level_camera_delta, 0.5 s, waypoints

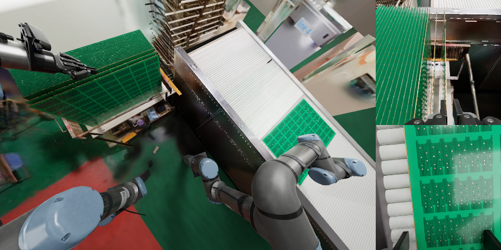R 809 674 -58, 3 100 3, 83 -4 56, 88. L -360 465 356, 59 70 41, 61 -4 -80, 12. Camera 674, 16 96 25, 99 -16 0

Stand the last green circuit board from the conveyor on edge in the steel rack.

R510499507500500500499 L500500500500500500499
